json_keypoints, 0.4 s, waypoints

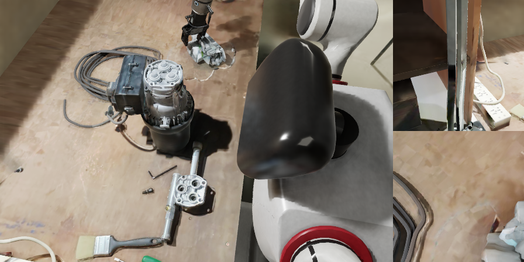R 308 -539 86, 21 -13 -97, -74 -66 -8, 46. L 236 417 264, 75 -33 -57, -40 -92 0, 63. Camera 142 238 736, 10 -53 -84, -98 -19 0
{"right": {"points": [281.9, -523.9, 201.8, 332.2, -517.4, 88.2, 283.2, -561.0, 83.0]}, "left": {"points": [146.4, 456.4, 333.2, 219.9, 378.9, 264.6, 253.0, 454.8, 264.2]}}

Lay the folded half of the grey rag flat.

{"right": {"points": [296.6, -512.5, 197.8, 347.9, -505.4, 84.7, 298.8, -548.7, 78.8]}}
